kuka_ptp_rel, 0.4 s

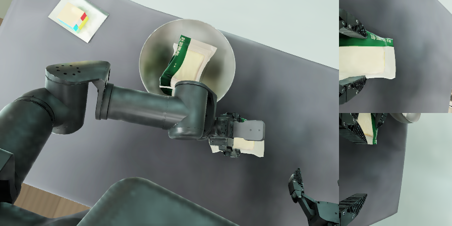R joints 63 -23 -22 -134 -26 17 7, 259 -345 183, 79 12 -60, 16 -99 1, 105. L joints -43 14 -88 -90 45 48 8, 295 -148 41, 15 -51 -85, -96 -27 -1, 77. Camera 155 31 947, 15 5 -99, 34 -94 0

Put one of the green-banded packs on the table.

L: PTP_REL {A1 0.69, A2 -0.83, A3 -0.96, A4 3.08, A5 -1.41, A6 -2.41, A7 -1.08}
L: GRIP(74.8)
